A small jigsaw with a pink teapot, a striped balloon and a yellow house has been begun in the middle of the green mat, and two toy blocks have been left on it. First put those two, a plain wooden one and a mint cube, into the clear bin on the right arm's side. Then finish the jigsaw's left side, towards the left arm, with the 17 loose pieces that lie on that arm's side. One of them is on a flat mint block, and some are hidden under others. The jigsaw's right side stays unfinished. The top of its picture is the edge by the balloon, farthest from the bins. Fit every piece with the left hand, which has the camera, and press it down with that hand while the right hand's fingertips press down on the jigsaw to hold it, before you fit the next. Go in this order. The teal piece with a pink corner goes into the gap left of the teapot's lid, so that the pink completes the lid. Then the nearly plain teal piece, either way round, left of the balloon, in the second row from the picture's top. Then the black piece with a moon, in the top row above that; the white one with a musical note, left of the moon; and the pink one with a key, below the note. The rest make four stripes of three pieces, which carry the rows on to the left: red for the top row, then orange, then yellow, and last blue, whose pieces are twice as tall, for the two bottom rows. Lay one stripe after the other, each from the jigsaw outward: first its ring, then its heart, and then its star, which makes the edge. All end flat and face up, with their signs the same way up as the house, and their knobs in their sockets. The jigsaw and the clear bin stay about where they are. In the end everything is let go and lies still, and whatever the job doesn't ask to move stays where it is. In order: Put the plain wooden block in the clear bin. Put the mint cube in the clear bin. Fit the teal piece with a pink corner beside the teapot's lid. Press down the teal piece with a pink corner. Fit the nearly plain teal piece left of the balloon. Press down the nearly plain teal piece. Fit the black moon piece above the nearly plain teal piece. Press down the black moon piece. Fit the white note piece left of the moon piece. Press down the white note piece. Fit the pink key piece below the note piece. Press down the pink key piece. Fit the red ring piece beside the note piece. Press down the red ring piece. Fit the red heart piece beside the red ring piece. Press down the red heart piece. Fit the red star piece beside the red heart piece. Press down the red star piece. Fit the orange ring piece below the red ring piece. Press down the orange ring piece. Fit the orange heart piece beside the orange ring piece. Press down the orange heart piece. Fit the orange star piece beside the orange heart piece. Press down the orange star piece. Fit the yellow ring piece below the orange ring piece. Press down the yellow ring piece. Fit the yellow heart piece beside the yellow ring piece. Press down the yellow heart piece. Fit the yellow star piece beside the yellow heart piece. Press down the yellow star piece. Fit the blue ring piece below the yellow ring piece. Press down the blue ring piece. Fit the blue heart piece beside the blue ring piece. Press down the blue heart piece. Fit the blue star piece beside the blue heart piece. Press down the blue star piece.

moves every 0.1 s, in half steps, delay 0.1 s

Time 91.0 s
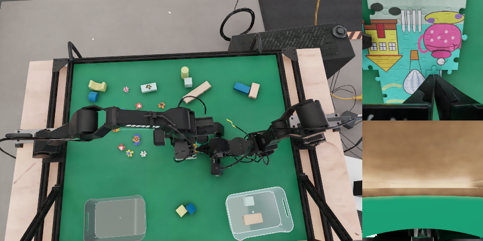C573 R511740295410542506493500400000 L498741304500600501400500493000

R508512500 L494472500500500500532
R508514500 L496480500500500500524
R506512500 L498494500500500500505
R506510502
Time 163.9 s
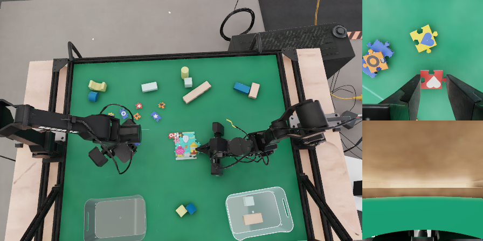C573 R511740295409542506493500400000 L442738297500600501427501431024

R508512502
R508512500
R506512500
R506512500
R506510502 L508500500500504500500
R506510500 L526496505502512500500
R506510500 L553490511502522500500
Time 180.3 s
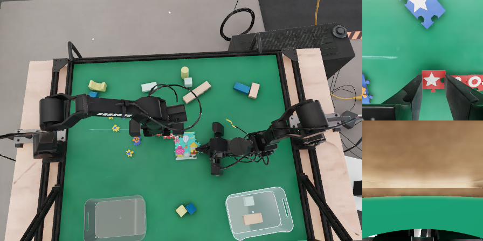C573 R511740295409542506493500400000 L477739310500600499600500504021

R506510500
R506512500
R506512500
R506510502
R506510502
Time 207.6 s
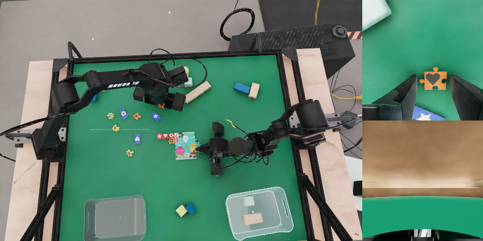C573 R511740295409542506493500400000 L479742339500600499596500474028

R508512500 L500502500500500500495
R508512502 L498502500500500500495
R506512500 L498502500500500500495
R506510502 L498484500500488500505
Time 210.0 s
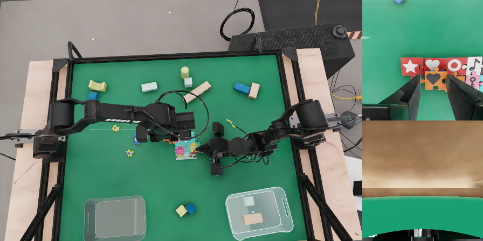C573 R511740295409542506493500400000 L484739304500600499600501505024

R508512502
R508512500
R506512500
R506512500
R506510500
R508512502
R508512500
R506512500
R506512500
R506510500 L500502500
R508510500 L502506500
R508512500 L502508500
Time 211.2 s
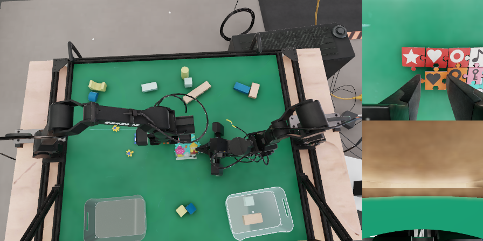C573 R511740295409542506493500400000 L483740303500600499600500506024

R506512500 L502506500
R506510500 L500504500
R506510502
R508512500
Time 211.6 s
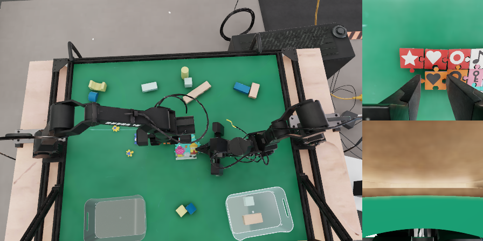C573 R511740295409542506493500400000 L484741303500600499600500506024

R506512502
R506512500
R506510500
R508512500
R508512502
R506512500
R506512502 L500502500
R506510500 L500502500500502500500
R508512502
R506510500
R506512500
R506512500
R506510502
R508512500
R506512500
R506510500
R506512502 L500502500500500500514
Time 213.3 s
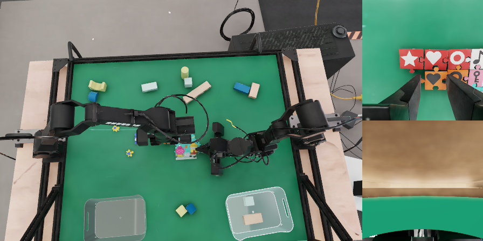C573 R511740295409542506493500400000 L484741303500600499600500505024

R508512502 L500500500500500500508
R508512500
R506510500
R506510500
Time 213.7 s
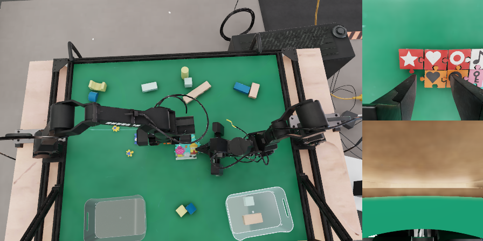C573 R511740295409542506493500400000 L484741303500600499600500505033

R506512502
R506512500
R506510502 L500498498
R506512500 L502494498
R506510502 L504496498500500500467
R508512500 L506498498500502500467
R508512502 L502504500500500500480
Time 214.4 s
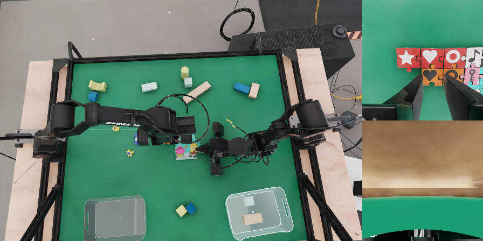C573 R511740295409542506493500400000 L484740303500600499600500505010

R506512500 L500506500
R506512502 L496510498
R506512500 L496508500
R506510500 L498510500
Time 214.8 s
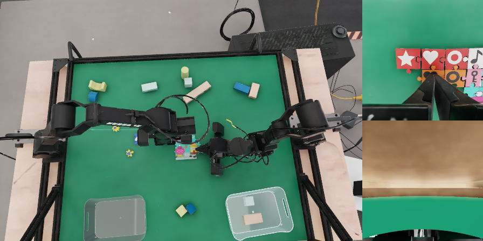C573 R511740295409542506493500400000 L484741303500600499600500505000

R508510498 L496512500
R506512500 L496510500
R506512500 L496508500
R506512502 L496508498
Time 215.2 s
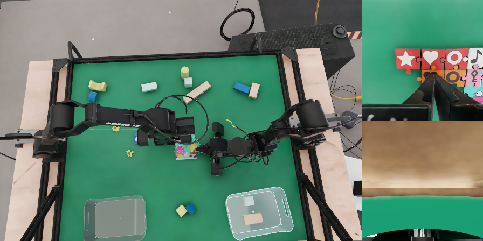C573 R511740295409542506493500400000 L484741303501600499600499505000

R508512502 L496508500
R506510500 L496508500
R506512500 L496508500
R506512500 L496508500
R508512502 L496508500
R508512500 L496508498
R506512500 L500498500
R506512500 L500488500
R506512500 L498478500500516502535
R508512502 L494472498500534502535
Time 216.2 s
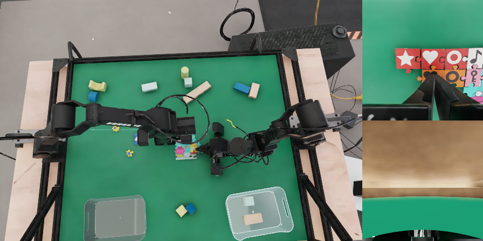C573 R511740295409542506493500400000 L484741303500600499600500504004

R508512500 L496480500502558500527
R506510500 L500492498502572498507
R506510500 L500500498502578500500
R506512502 L500500500502580500500
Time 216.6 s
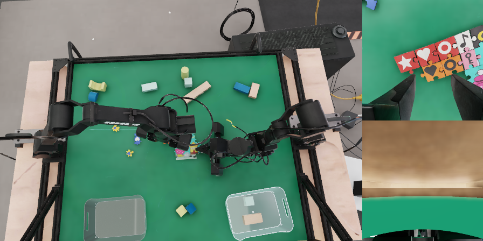C573 R511740295409542506493500400000 L484738303499600499593500464035

R508512502 L500498500500548500500
R506510500 L498500500500516500500
R506512500
R506512500
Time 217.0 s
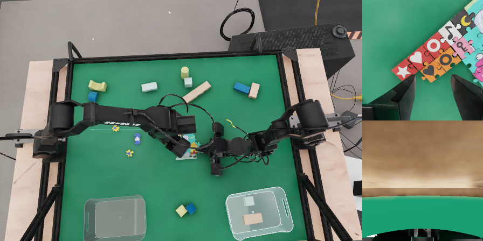C573 R511740295409542506493500400000 L484737303499600500580500440035

R508512500
R506512500
R506510502
R506510502
R506512500
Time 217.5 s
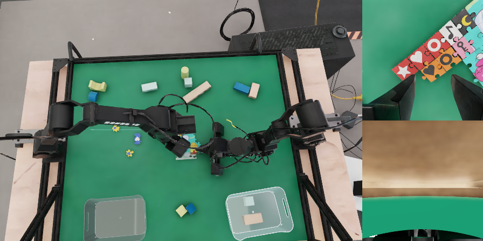C573 R511740295409542506493500400000 L484737303499600500580500440035

R506512500 L494500508
R506512500 L476502533500506500500
R508512502 L455500562502514500500
R506512500 L431502584502520500500
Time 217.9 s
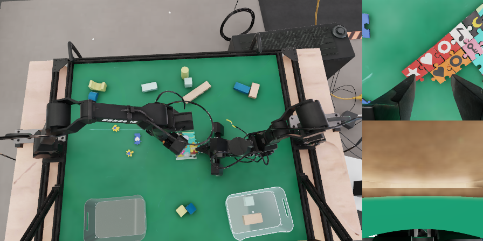C573 R511740295409542506493500400000 L481737306499600499578500438035

R506512500 L413506587502522500500
R506510500 L407506581502522500500
R508512502 L410508567502520500500
R508512500 L425508548502518500500
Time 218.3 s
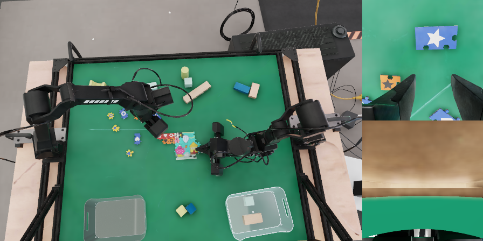C573 R511740295409542506493500400000 L464738323499600500568500427035

R506512500 L450506527502510500500
R506512500 L479502511
R506510502
R508512502
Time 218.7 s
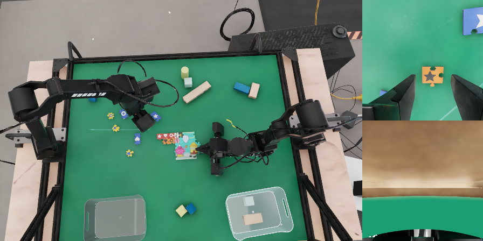C573 R511740295409542506493500400000 L455739328499600500563501423035

R508512500
R506512500
R506510500
R506510502
R508512502
R506512500
R506512500 L500504500
R506510500 L498508500
R508512502 L498510500
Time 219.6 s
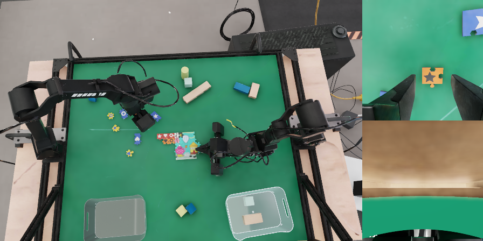C573 R511740295409542506493500400000 L456739328500600500563501423035

R508512500 L498512498
R506512500 L500510500
R506510502 L498510500
R506510500 L498512498
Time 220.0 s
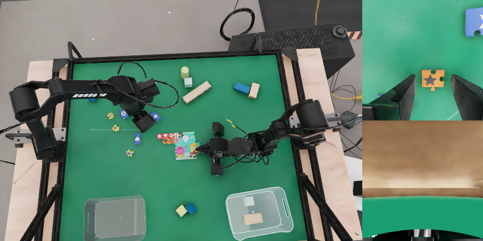C573 R511740295409542506493500400000 L456741328500600500563501423035

R508512500 L498508498
R508512500 L500504500
R508512502
R506512502
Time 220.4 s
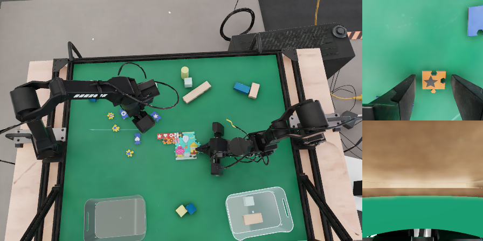C573 R511740295409542506493500400000 L455742328500600500563501423035

R506510502
R506510500
R508512498
R506512500
R506510500
R506512500 L500500498498502500481
R506512500 L498500500498502500481
R506510500 L500500500500502500488
R506510502 L498502500500500500495
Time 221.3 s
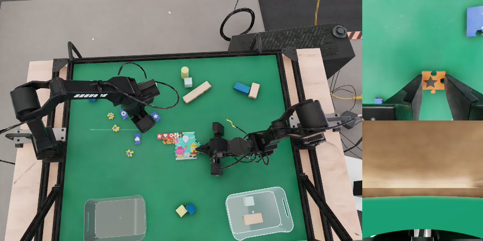C573 R511740295409542506493500400000 L456742328500600500563500422021

R506510500 L498500500500498500495
R506512502 L498502500500500500495
R506512500 L498484500500486500505
R506510502 L498466500498468500500
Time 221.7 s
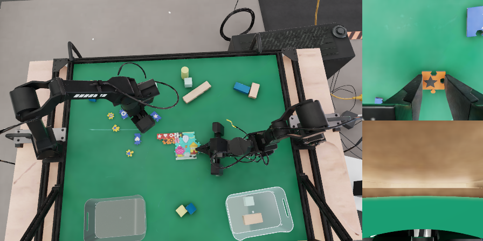C573 R511740295409542506493500400000 L455742328500600500564500423021

R508512502 L500472500498440500500
R508512502 L502490500498420500500
R506510500 L502498500498412500500
R506512500 L502498500496410498500
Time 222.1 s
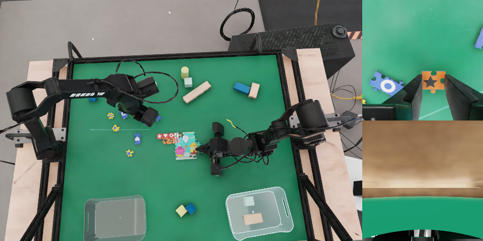C573 R511740295409542506493500400000 L455738328500600500591500458021

R506510500 L502498500498446498500
R508512500 L500500500500484500500
R506512500 L500498500
R506512500
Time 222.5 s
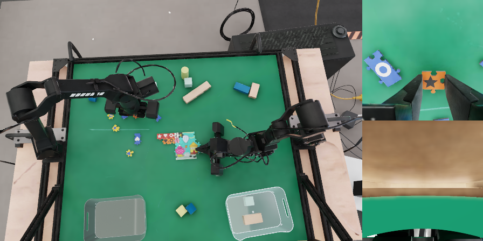C573 R511740295409542506493500400000 L455738328500600500599500488021

R506510500
R508512500
R506512502
R506512500
R506510502 L508498496498498500500
R508512500 L529498480498494500500
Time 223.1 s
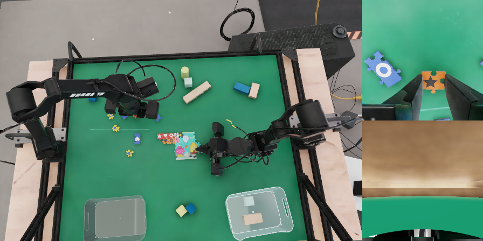C573 R511740295409542506493500400000 L455738328500600500599500487021

R508512502 L552500459498490500500
R506510500 L569502440498486500500
R506510500 L576504424498482500500
R506512500 L575506418500482500500
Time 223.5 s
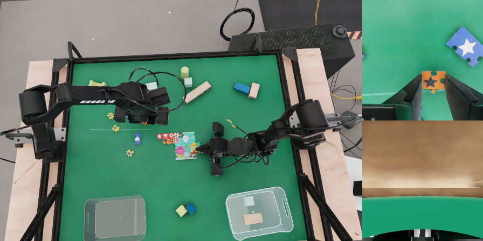C573 R511740295409542506493500400000 L466738319500600499600500495021

R506512502 L565506417500484500500
R506510500 L550506429498486500500
R506510500 L527504453498492500500
R506512500 L511504481
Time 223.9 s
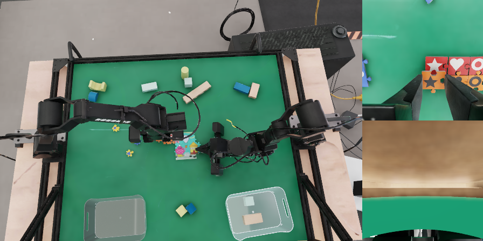C573 R511740295409542506493500400000 L478739304500600499600500506021

R506512500
R506510502
R508512502
R506510500
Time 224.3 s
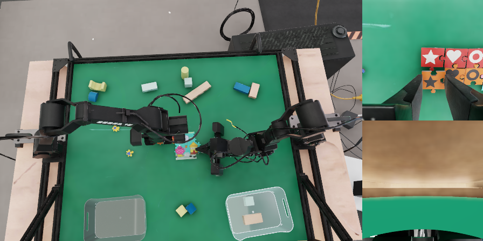C573 R511740295409542506493500400000 L479739303500600499600500506021

R506510500
R506510500
R506512502
R506510500
R508512500
R506510500
R506512502
R506510502
R508512500
R506512500 L498504500
R506512500 L498508498
R506510500 L498510498500498502500
R508512500 L500506498
R508512502
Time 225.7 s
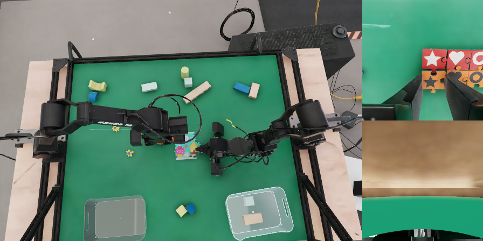C573 R511740295409542506493500400000 L478741303500600499600500506021

R506510502
R506512500
R506510500
R508512502
R506510500
R506512498
R506512500
R508512500
R508512502
R506512502
R506510502
R506512502 L500500500500500498514
R508512500 L500500500500500498507
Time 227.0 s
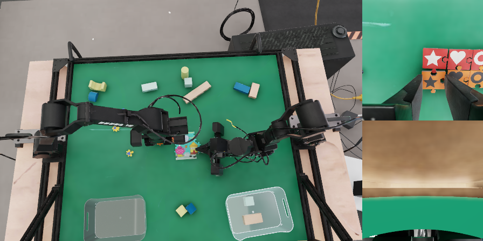C573 R511740295409542506493500400000 L478741302500600499600501507023

R508512500
R506510500
R506510502
R506510502
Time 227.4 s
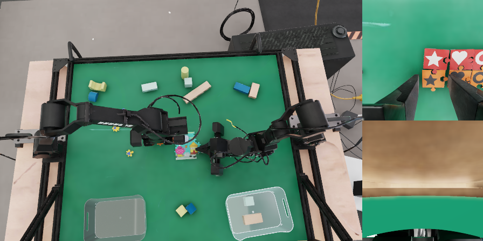C573 R511740295410542506493500400000 L478741302500600499600500507028

R506510500
R506512500 L500496500
R506510500 L500492500
R506510502 L502494500500500500472
R506512502 L502498500500500500472
R506512500 L500502500500500500485
